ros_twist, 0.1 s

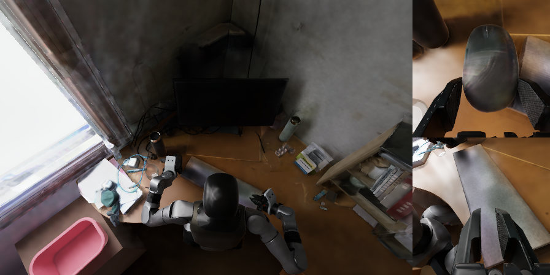R 120 -165 122, 48 74 -47, 73 -63 -27, 16. L 262 234 61, 66 -6 -75, -2 -100 6, 63. Camera -135 50 1164, 47 3 -88, 9 -100 2

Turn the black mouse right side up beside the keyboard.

right_twist: {linear: {x: -0.117, y: -0.096, z: -0.072}, angular: {x: -0.77, y: -0.31, z: -0.26}}
right_gripper: {position: 0.005}
left_twist: {linear: {x: 0.004, y: -0.006, z: -0.091}, angular: {x: -0.04, y: -0.01, z: 0.01}}
left_gripper: {position: 0.050}
